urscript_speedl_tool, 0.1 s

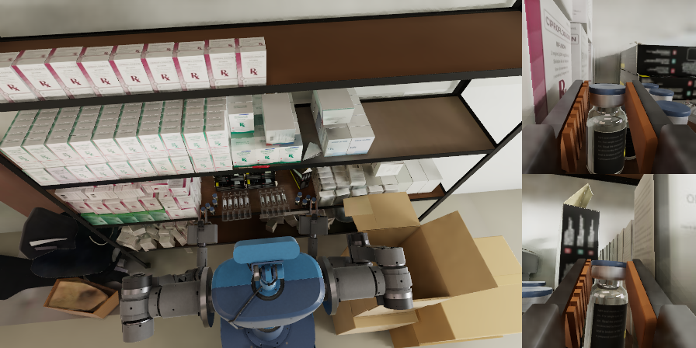R 244 1223 648, 5 -48 88, 100 -2 -7, 19. L -299 1222 602, -5 -23 97, 100 -2 4, 19. Camera 1278, -1 83 56, 100 1 0

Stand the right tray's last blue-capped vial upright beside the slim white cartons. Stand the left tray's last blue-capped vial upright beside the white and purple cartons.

speedl(in_tool([-0.029, -0.005, -0.004, 0.00, 0.00, 0.00]), a=5) # right
rq_move(199) # right
speedl(in_tool([-0.031, -0.002, 0.005, 0.00, 0.00, 0.00]), a=5) # left
rq_move(199) # left
